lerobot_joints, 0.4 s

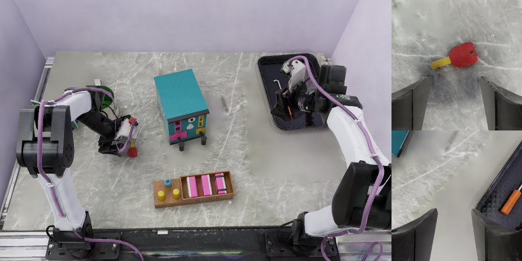R joints -6 83 63 -29 -36 -34, 369 -260 181, 58 54 -61, 67 -74 -2, 46. L joints -1 111 70 -56 37 103, 320 225 29, -12 -61 -79, -98 19 1, 63. Camera -174 22 975, 50 -3 -87, -2 -100 3
{"right_j1.pos": -6.0, "right_j2.pos": 82.7, "right_j3.pos": 63.0, "right_j4.pos": -29.5, "right_j5.pos": -36.4, "right_j6.pos": -33.6, "right_grip.pos": 51, "left_j1.pos": -1.1, "left_j2.pos": 111.5, "left_j3.pos": 69.9, "left_j4.pos": -56.3, "left_j5.pos": 36.9, "left_j6.pos": 102.7, "left_grip.pos": 69}

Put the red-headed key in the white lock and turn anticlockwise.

{"right_j1.pos": -6.0, "right_j2.pos": 82.7, "right_j3.pos": 63.0, "right_j4.pos": -29.5, "right_j5.pos": -36.3, "right_j6.pos": -33.6, "right_grip.pos": 50, "left_j1.pos": -0.9, "left_j2.pos": 111.0, "left_j3.pos": 71.3, "left_j4.pos": -60.5, "left_j5.pos": 39.6, "left_j6.pos": 106.5, "left_grip.pos": 69}
